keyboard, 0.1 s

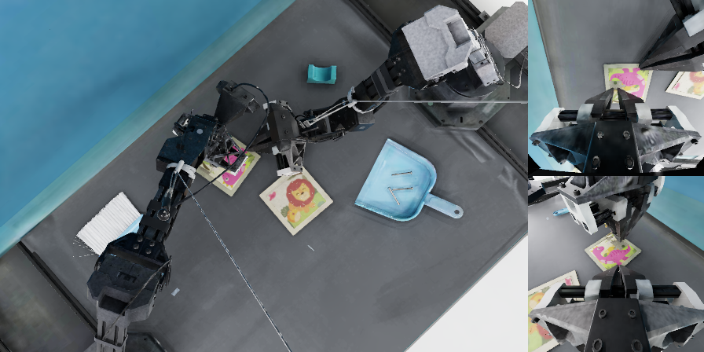R -29 1380 278, -84 52 -17, -20 -1 98, 0. L -106 1366 268, 3 100 2, 82 -1 -58, 6. Camera 1396, 0 99 16, 100 0 0

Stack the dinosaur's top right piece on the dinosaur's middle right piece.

L> a2 x6
